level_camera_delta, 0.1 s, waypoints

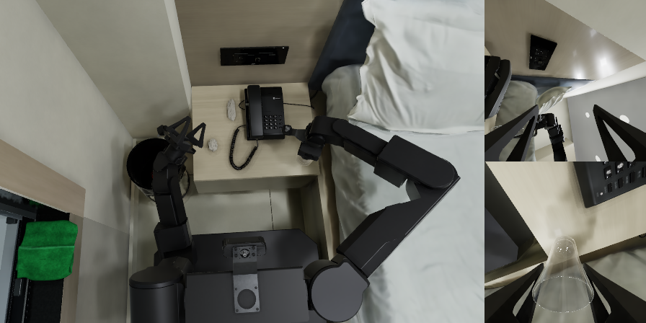R 269 1076 396, 0 100 0, 34 0 94, 61. L -106 987 445, 56 -42 71, -46 -88 -16, 85. Camera 1548, 4 95 31, 100 -4 0

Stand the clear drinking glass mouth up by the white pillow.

R497504498499500502529 L500499500499500499501
